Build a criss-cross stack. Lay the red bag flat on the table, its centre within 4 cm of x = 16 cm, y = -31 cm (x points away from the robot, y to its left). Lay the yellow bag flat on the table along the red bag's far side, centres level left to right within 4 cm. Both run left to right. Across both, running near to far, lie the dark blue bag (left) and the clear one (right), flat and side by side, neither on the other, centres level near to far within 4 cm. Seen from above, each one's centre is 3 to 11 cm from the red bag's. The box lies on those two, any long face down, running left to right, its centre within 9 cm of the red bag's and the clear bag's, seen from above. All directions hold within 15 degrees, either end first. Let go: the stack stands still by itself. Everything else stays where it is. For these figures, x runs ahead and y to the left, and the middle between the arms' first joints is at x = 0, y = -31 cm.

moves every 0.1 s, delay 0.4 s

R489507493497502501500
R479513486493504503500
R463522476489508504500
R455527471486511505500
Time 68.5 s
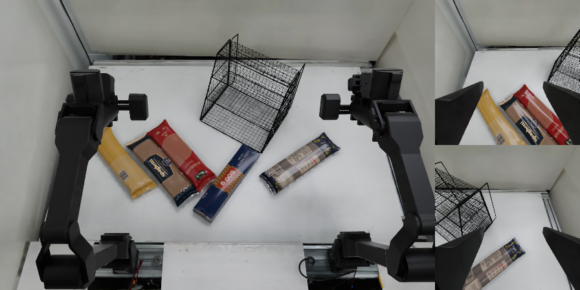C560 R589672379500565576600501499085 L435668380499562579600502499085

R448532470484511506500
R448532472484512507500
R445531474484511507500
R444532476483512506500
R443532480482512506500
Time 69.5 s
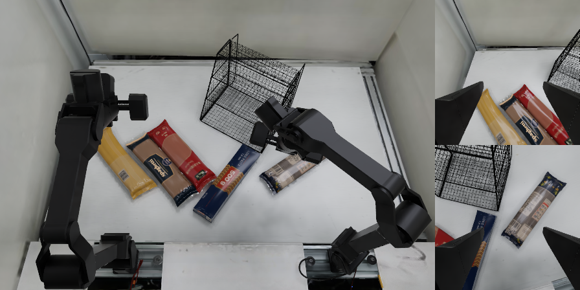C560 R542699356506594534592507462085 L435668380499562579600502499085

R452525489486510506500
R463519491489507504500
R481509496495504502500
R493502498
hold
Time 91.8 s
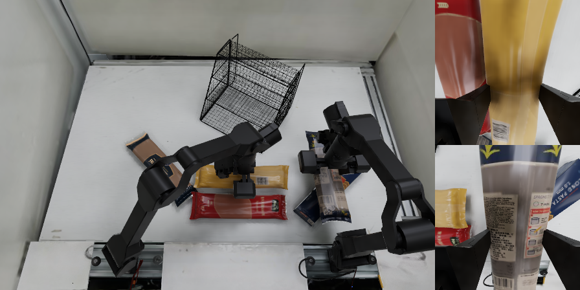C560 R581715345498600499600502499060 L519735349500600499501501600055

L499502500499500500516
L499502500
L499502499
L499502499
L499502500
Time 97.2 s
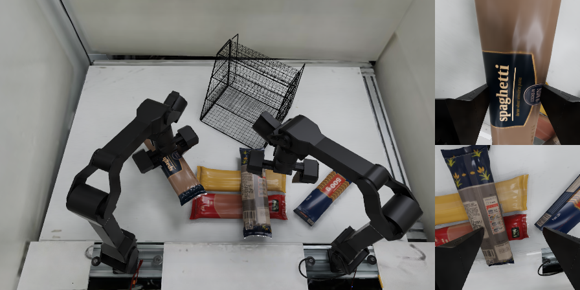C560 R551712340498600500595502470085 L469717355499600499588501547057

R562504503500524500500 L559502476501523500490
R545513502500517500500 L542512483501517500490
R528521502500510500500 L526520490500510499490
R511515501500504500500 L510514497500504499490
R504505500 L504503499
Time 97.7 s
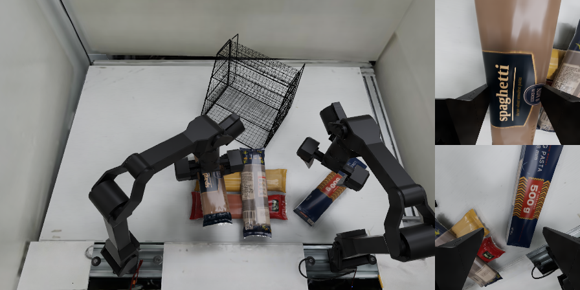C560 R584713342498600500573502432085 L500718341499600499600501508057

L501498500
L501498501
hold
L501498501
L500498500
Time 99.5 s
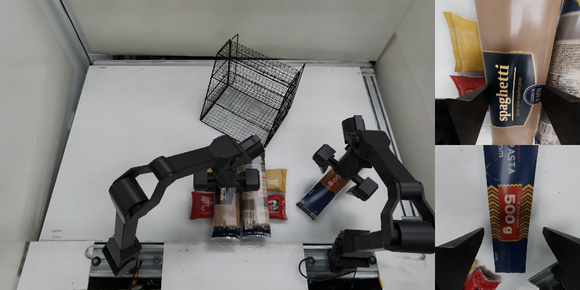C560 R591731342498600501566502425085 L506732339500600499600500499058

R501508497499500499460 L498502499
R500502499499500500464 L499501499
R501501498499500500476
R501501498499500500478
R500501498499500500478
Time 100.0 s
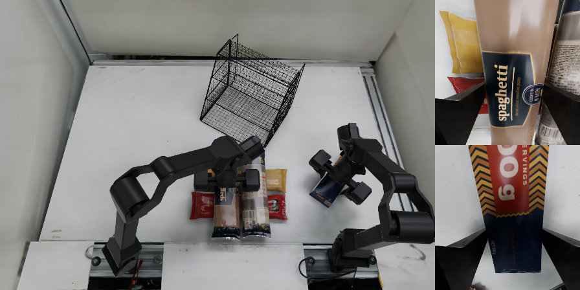C560 R591738343498600503567503426061 L506732339500600499600500499073

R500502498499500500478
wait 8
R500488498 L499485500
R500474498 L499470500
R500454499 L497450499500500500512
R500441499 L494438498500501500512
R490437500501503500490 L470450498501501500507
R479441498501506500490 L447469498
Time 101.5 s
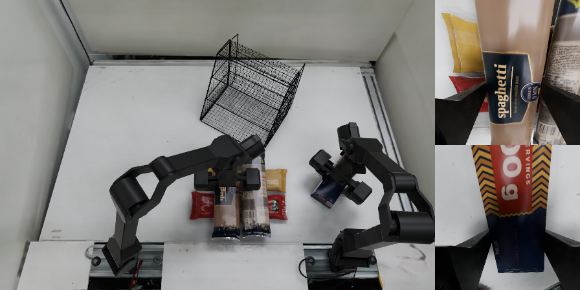C560 R591734342498600500567501425059 L506727339500600499600500499073

R457462498501513501490 L434489499
R443481498501517501490 L431497498
R435494497500519501490 L429502497
R434496498501519501490 L430502498500500501500
R435498497501519501490 L430501498
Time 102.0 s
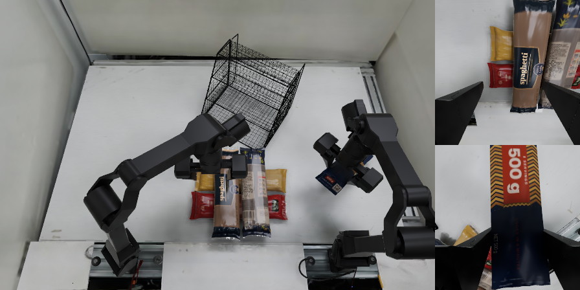C560 R583707341498600500561501421058 L489706339500600500600500499086

R435498497500520501490 L430501497
R435498498500519501490 L444501498501501501500
R434497498500519501490 L457501498
R436500497500518501490 L479501499
R439502498500517501490 L492500500
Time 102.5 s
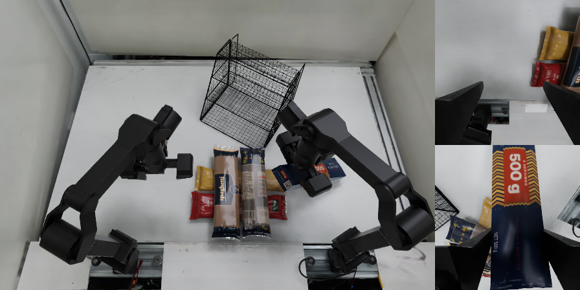C560 R549707339499600500531500405058 L453706338500600500600500500086

R457512499500513501490
R473519500501508501490
R490514500500503500490
R496505500
hold
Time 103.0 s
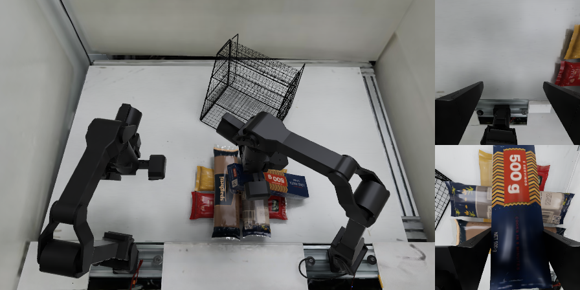C560 R519709338500600500502500400058 L443706338500600500600500498086

hold
hold
hold
R499509500
R499519500
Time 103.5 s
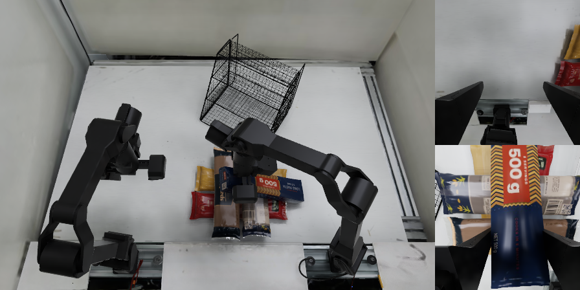C560 R517713338501600500499500400058 L443706338500600500600500498086

R500522500
R500521500
R501514501500500500529
R501508500499500499529
R501504500499500499525
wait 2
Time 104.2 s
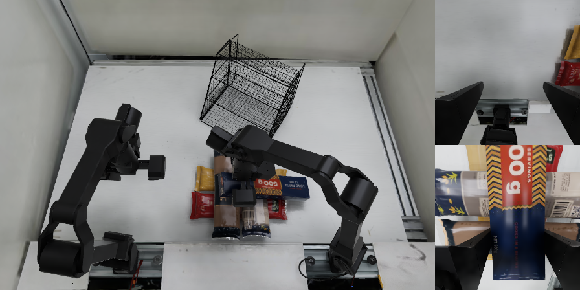C560 R517721338499600501499501400061 L443706338500600500600500498086

hold
hold
hold
hold
R500487500
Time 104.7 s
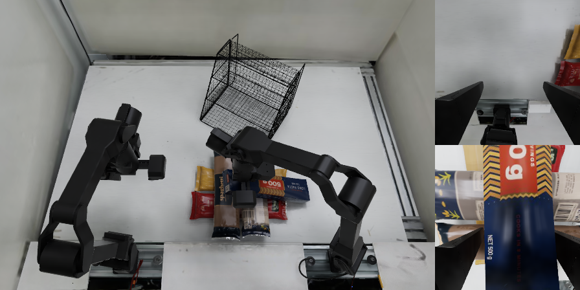C560 R517722338500600500500500400086 L443706338500600500600500498086

R500475499
R506458499500499501500
R512448498500497500500
R534462497501491500500
R553481496501485499500
R563496496501482499500
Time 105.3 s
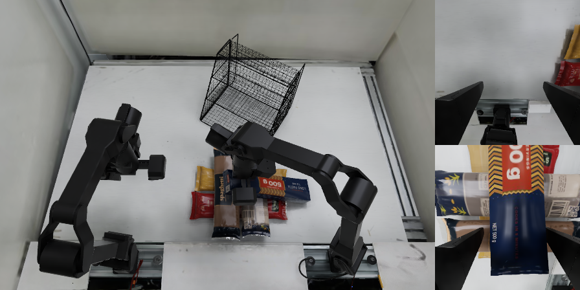C560 R518713338500600500500500400086 L443706338500600500600500498086

R563499495500481499500
R562502495500481499500
R560502495501482499500
R548501496501486499500
R537501497500490499500
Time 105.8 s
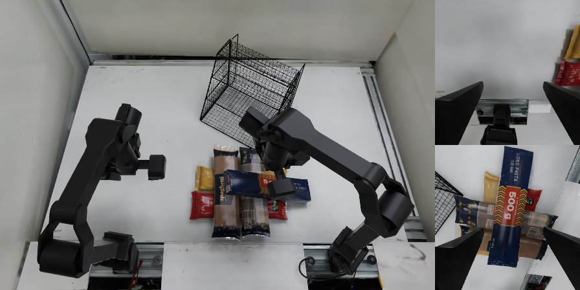C560 R542702336499600501524501403086 L443706338500600500600500498086

R519500499500494500500
R506500499
hold
hold
hold
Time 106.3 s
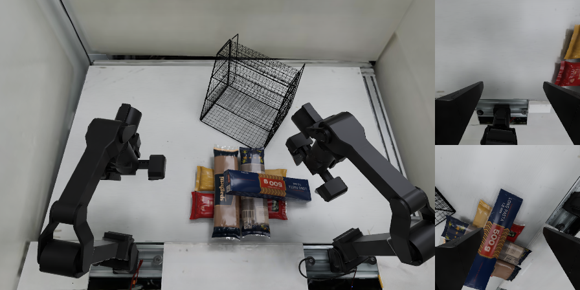C560 R564702335499600501545501411086 L443706338500600500600500498086

hold
R494503502499505503500
R488505503498510507500
R480508503496515513500
R475510504495519516500
R472511505495521518500
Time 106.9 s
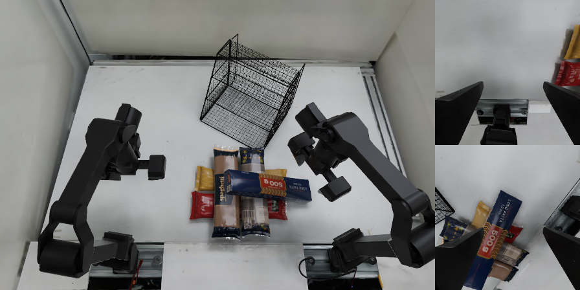C560 R563702335498600501544502410086 L443706338500600500600500498086

R472511505495521517500
R477509504496517514500
R483507504497513511500
R491504502498507506500
R497501500499502502500
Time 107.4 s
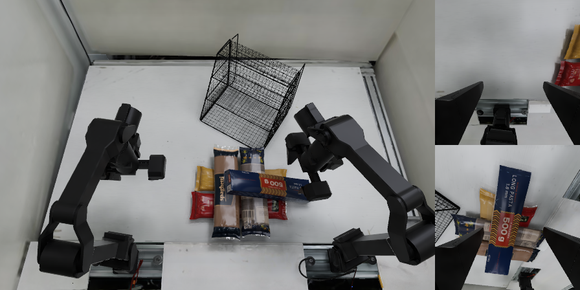C560 R551707337472596499512502401086 L443706338500600500600500498086

hold
hold
hold
hold
R495513501
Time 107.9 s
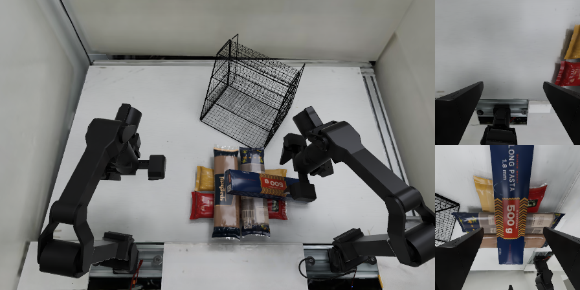C560 R546708338463593500499500400086 L443706338500600500600500498086

R491528502500501499500
R489534501
R489532501
R489528501
R490524500
R495514500500500499460
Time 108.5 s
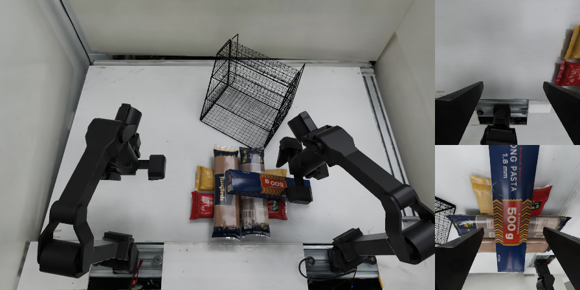C560 R544717338464593500499500400086 L443706338500600500600500498086

R499507500500500499460
R500502501500500500464
R500501499499500500476
R500501499500500500478
R500501499500500500478
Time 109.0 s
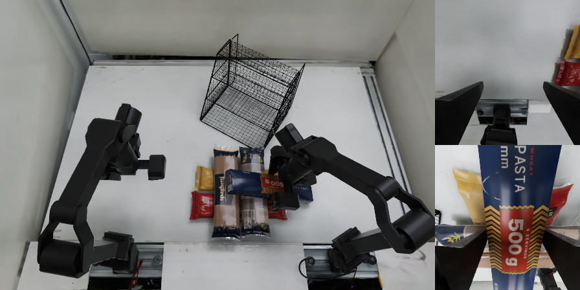C560 R540726339464593501499501400061 L443706338500600500600500498086

R501501499499500500478
hold
hold
hold
hold
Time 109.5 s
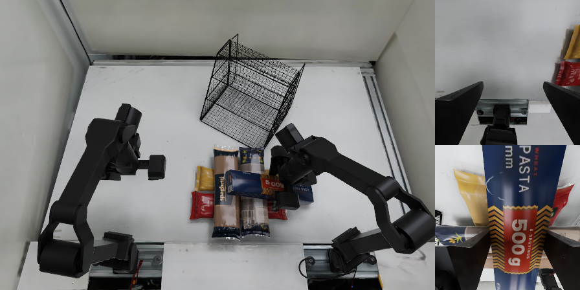C560 R540726339464593501499500400059 L443706338500600500600500498086

R500489499
R500478500
R496465501501500498490
R492458500501500497490
R478468500501500491490
R467482500501501486490
R460495501501500483490
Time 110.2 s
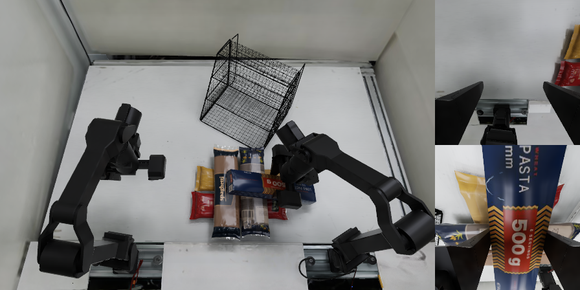C560 R540720338466594499500499400059 L443706338500600500600500498086

R460499502501501483490
R466502500500500486490
R472501501501500488490
R485499502501501494490
R495498502
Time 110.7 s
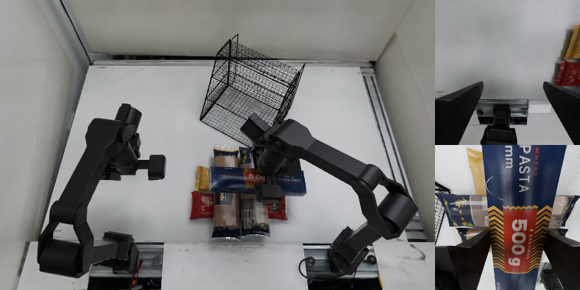C560 R525712338489599499500499400059 L443706338500600500600500498086

R500498501
R500498501
R499498501
R499498501
R499498500
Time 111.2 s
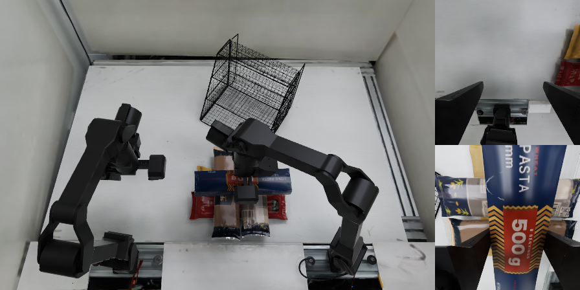C560 R518714338501600500499500400059 L443706338500600500600500498086

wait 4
R500511500
R500520501
R500523500
R500520500
R500512500500500500528
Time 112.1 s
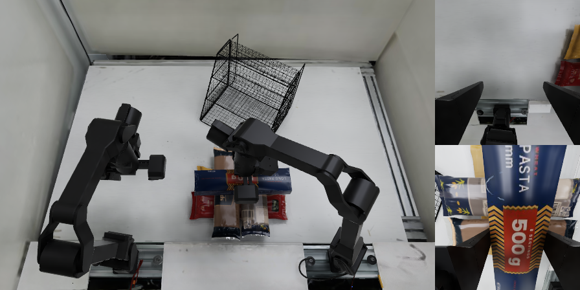C560 R518714338500600500499500400059 L443706338500600500600500498086

R500506500500500500528
R500502500500500500524
R501502500
hold
hold
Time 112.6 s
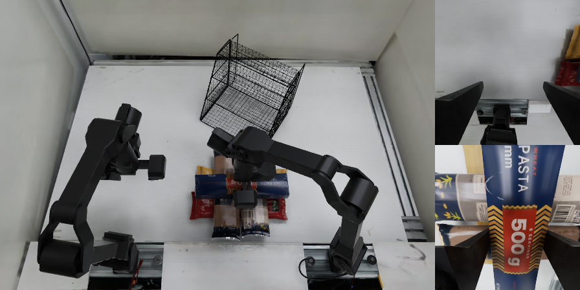C560 R518721338500600500499500400083 L443706338500600500600500498086

hold
hold
hold
R500488500
R500475500
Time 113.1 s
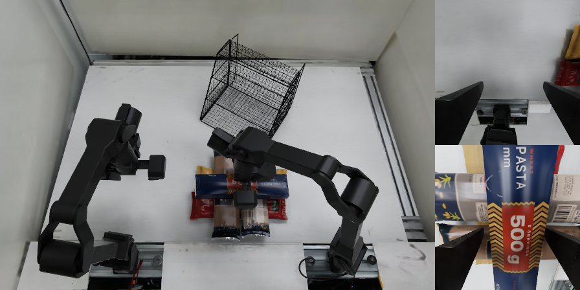C560 R518722338500600501499500400086 L443706338500600500600500498086

R506458499500498500500
R512448498500497500500
R533462497500490500500
R552480496500485500500
R561494496501482500500
R561499495501481499500
R561502495501481499500
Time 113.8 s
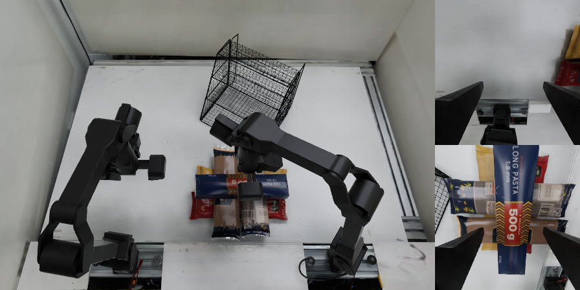C560 R523703338499600501504501400086 L443706338500600500600500498086

R560501495501482499500
R548500496500486499500
R536500497500489500500
R518501498500494500500
R506500499
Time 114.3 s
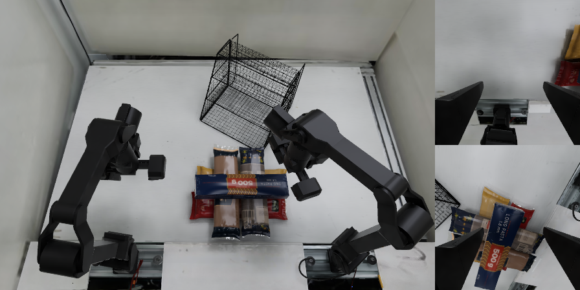C560 R554702336499600501536501407086 L443706338500600500600500498086

hold
hold
hold
hold
hold
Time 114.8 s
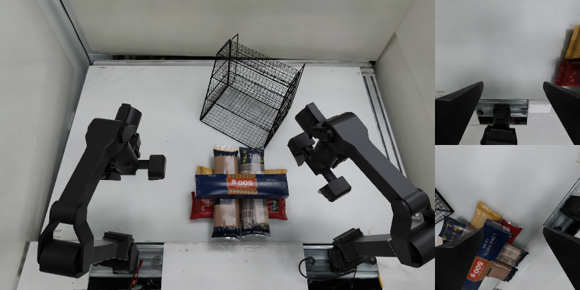C560 R564702335499600501545501411086 L443706338500600500600500498086

hold
hold
hold
hold
hold
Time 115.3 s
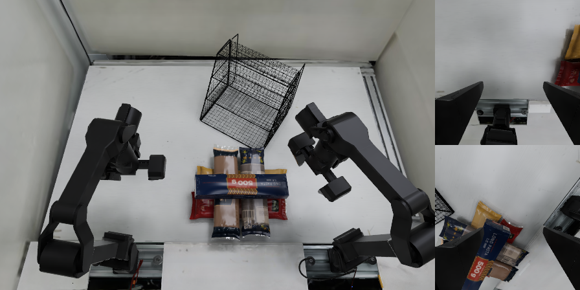C560 R564702335499600501545501411086 L443706338500600500600500498086

hold
hold
hold
hold
hold
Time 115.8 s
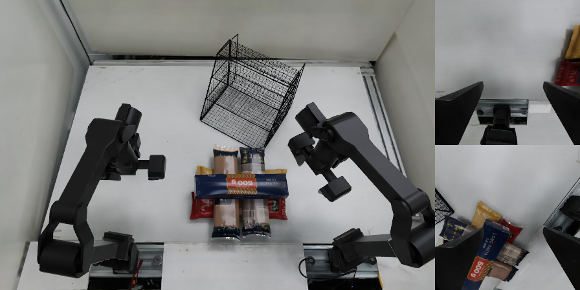C560 R564702335499600501545501411086 L443706338500600500600500498086

done
